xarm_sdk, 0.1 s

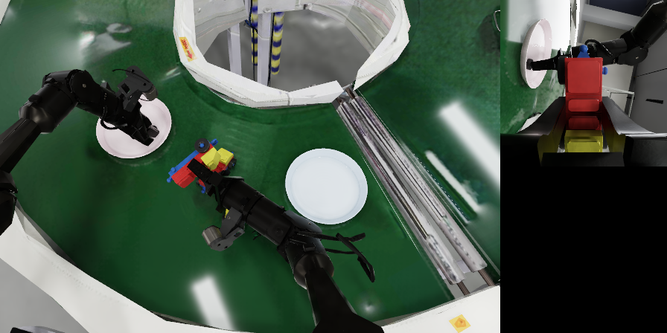R 408 66 148, 37 92 -8, -17 15 97, 31. L 529 242 28, 32 -24 -92, 58 82 -1, 37. Camera 168 -115 748, 41 13 -90, 27 -96 -1
right.set_servo_cartesian([408.3, 66.2, 147.9, 94.4, 12.2, 158.9])
right.set_gripper_position(309)
left.set_servo_cartesian([529.1, 241.8, 27.7, -179.3, 23.8, 145.1])
left.set_gripper_position(367)

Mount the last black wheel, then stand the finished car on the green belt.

right.set_servo_cartesian([408.3, 66.1, 147.7, 94.5, 12.2, 158.9])
right.set_gripper_position(0)
left.set_servo_cartesian([530.5, 242.8, 20.3, -179.6, 23.6, 144.6])
left.set_gripper_position(371)
